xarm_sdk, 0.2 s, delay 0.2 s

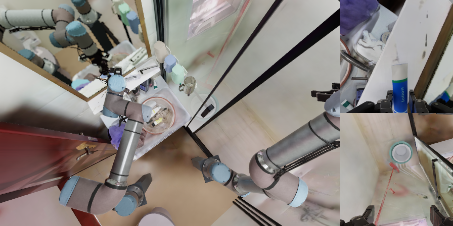R 262 -674 842, 46 1 -89, -2 100 1, 87. L 688 129 483, 38 16 -91, 66 65 39, 29. Camera 228 -50 1459, 20 -7 -98, -31 -95 0
right.set_servo_cartesian([261.9, -673.9, 842.3, 179.5, 27.7, -179.3])
right.set_gripper_position(849)
left.set_servo_cartesian([688.2, 128.6, 482.5, 156.8, 8.2, 131.0])
left.set_gripper_position(277)

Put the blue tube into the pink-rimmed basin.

left.set_servo_cartesian([599.5, 79.6, 507.3, 161.7, 10.4, 122.5])
left.set_gripper_position(0)
